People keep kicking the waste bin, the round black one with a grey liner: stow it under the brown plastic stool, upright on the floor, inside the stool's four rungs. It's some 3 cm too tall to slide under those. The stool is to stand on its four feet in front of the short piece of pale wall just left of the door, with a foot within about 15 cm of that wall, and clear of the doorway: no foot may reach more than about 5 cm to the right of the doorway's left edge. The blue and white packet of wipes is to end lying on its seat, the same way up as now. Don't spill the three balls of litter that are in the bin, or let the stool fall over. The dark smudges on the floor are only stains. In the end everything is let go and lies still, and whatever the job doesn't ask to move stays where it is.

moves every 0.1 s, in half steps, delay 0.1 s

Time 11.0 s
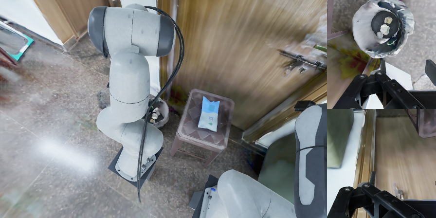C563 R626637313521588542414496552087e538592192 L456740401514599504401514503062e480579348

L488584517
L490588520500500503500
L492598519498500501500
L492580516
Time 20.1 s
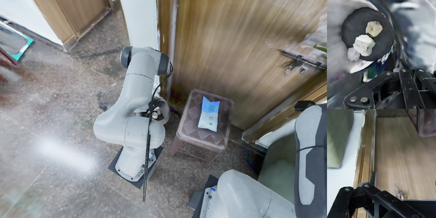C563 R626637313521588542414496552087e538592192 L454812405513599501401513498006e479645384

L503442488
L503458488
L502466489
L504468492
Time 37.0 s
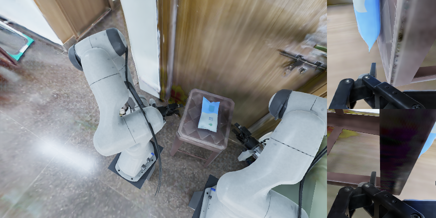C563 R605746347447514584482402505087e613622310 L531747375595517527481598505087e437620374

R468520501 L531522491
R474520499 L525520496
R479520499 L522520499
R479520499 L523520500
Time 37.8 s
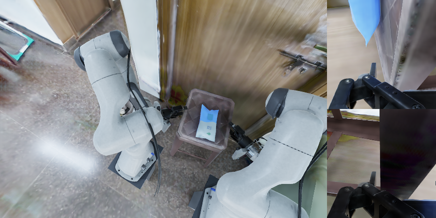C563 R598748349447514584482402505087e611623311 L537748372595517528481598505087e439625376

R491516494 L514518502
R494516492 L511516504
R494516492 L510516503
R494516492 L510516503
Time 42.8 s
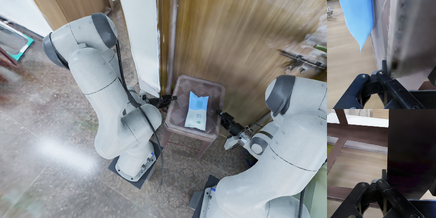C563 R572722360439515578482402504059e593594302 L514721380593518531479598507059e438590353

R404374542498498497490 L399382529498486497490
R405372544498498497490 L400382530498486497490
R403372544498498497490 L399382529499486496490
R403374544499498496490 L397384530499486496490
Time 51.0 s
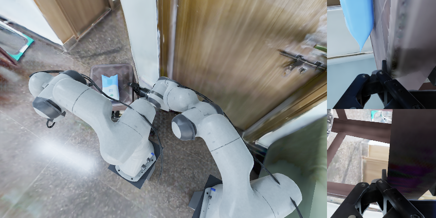C563 R439750422418517555481402501059e533657316 L377749420578522559478597493059e396647342

R484508495505496496490 L486518501513490498490
R485508494505496496490 L486518501512490496490
R485508494503496498490 L487516500512490496490
R488506494 L488510501510492497490
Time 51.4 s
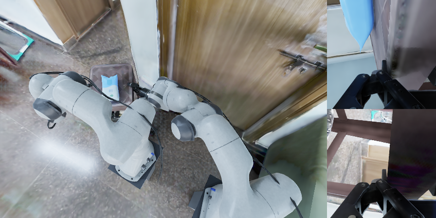C563 R439751422418517554480402499059e532658316 L376750419577520561479598495059e396648341

R491502494 L492504506507496500490
R496500498 L497500510
L501498512
L503498510
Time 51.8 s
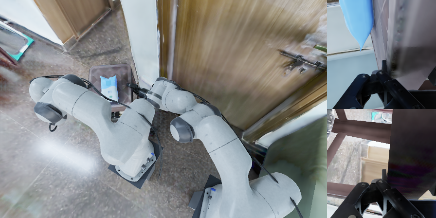C563 R437751422417517554479402498059e531659315 L375751419575517563479598498059e395651340

L502500506
hold
hold
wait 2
R499500496500500500529 L502500499499500498529
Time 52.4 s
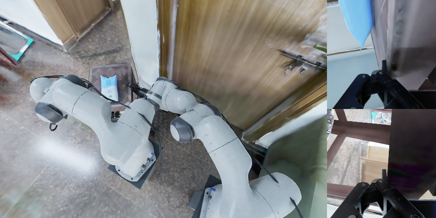C563 R437751422417517554479402498059e531660315 L375751420575517563479598499059e395651340

R499500496500500500529 L502500499499500498529
R499500496500500500529 L502500499499500498529
R505506496499500498520 L499504496497498500522
R512514496498500497511 L497512490493498500513
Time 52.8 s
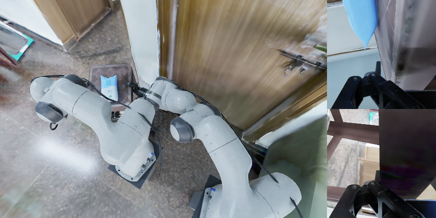C563 R436749422417515553481402497080e531659315 L376749421576515563480598501079e396652340

R516522495 L498516487493498500500
R519526496 L498516487493498500500
R518524497 L499516488494498499500
R513518498 L500512490494498499500
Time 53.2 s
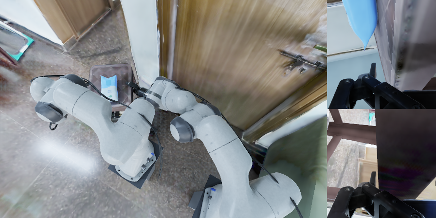C563 R436749422417515553480402498087e531659315 L375750421576516563479598500088e396651340

R507510500 L501508494
R503504500 L500504497
hold
hold
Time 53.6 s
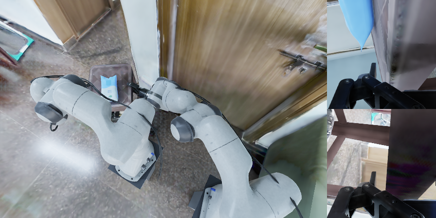C563 R437751421417517553479402498087e532659316 L375751420575517564480598498088e395651340

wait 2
R519496496 L481494492
R540492490 L462490483
R562482483 L439482476
R577468479 L426476468
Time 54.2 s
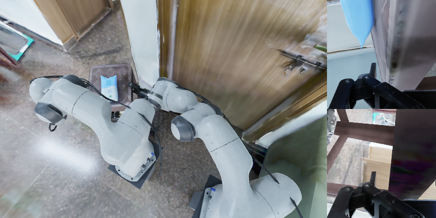C563 R440752421417518553479402500087e533657316 L373751419575518564479598497088e395651339

R569444478 L437460470
R553424477 L455450477
R531398474 L475430487503504498500
R517380472 L487410492503506498500
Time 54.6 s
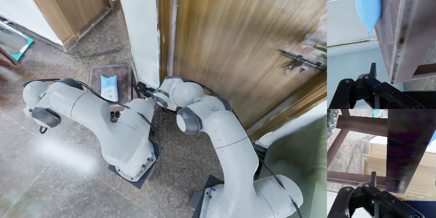C563 R451746421418518554479402500087e538645319 L362743415574518565479598497088e393650335

R508384471 L494408495502506499500
R507398472 L498412491
R507432472 L504440489
R505462476 L510466487
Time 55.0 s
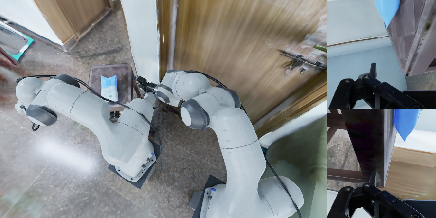C563 R451733421418517554479402500087e540633319 L360732416574518565478598498088e393645335

R503482480 L514488489
R501490484 L516498491
R499492488 L514500492
R498488491 L512498493
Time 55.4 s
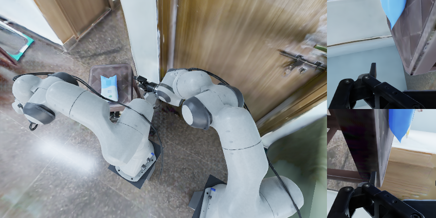C563 R452731419417518553479402500087e541629319 L360730415574518564479598497088e393641335

R499486496 L508496494
R499486498 L505496496
R500490500 L503496500
R499496498
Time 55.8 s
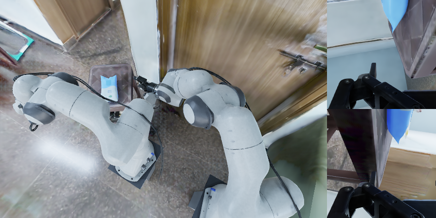C563 R452730418417517553479402499087e541628319 L361730414575517564480598497088e393641335

hold
hold
hold
hold
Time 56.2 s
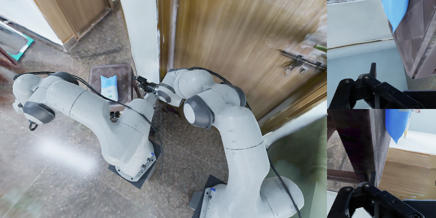C563 R452729417417517553479402499087e542628319 L361729414576517563479598498088e393641335

hold
hold
hold
hold
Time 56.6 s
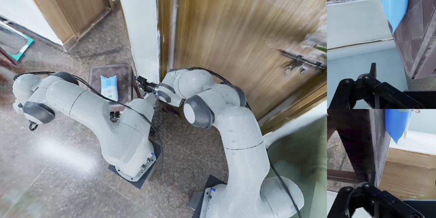C563 R452729417417517553479402499087e542628319 L362729414576517563479598498088e393641335

hold
hold
hold
hold
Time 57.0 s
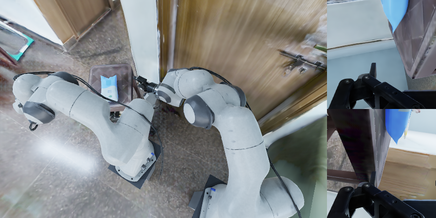C563 R452729417417517553479402499087e542628319 L361729414576517563479598498088e393641335

hold
hold
hold
hold
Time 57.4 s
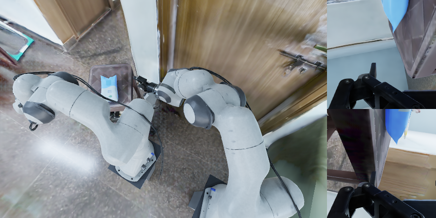C563 R452729417417517553479402499087e542628319 L361729414575517563479598498088e393641335

done
